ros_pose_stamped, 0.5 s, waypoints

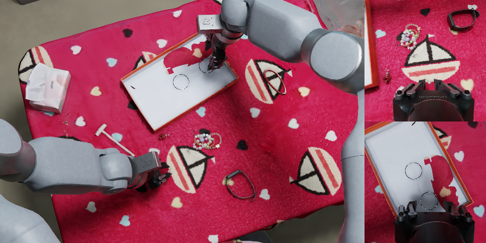R 602 -110 59, 2 22 -98, 99 -10 0, 59. L 309 64 25, 4 -44 -89, -99 -10 0, 19. Camera 132 61 1302, 24 -5 -97, -20 -98 0
right_pose: {position: {x: 0.6021, y: -0.1103, z: 0.0592}, orientation: {x: -0.737, y: -0.667, z: -0.082, w: 0.072}}
right_gripper: {position: 0.0592}
left_pose: {position: {x: 0.3086, y: 0.0636, z: 0.0250}, orientation: {x: 0.722, y: -0.652, z: 0.170, w: 0.154}}
left_gripper: {position: 0.0192}

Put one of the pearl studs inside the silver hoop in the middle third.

right_pose: {position: {x: 0.6024, y: -0.1094, z: 0.0611}, orientation: {x: -0.738, y: -0.665, z: -0.083, w: 0.074}}
right_gripper: {position: 0.0594}
left_pose: {position: {x: 0.3069, y: 0.0684, z: 0.0144}, orientation: {x: 0.723, y: -0.652, z: 0.170, w: 0.155}}
left_gripper: {position: 0.0184}
